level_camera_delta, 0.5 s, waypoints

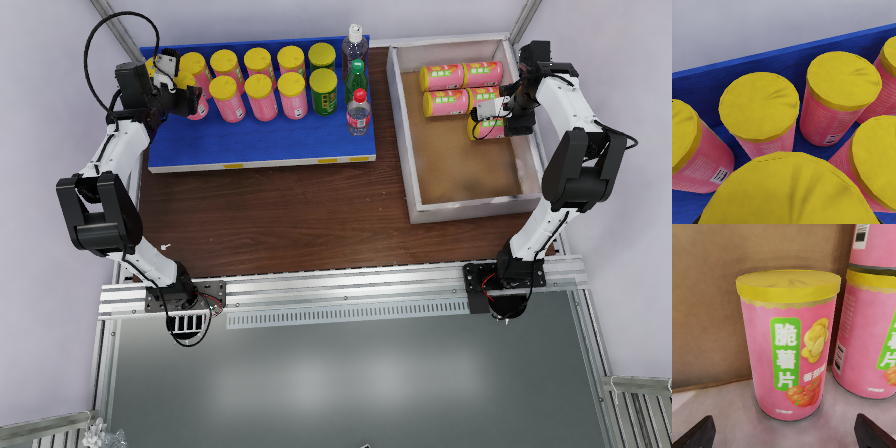R 437 924 605, 8 97 24, -7 -23 97, 84. L -386 849 649, 22 57 79, 96 0 -27, 68. Camera 1031, -1 95 32, 100 1 0

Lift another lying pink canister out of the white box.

R506564520500501499499 L506533511500500499490
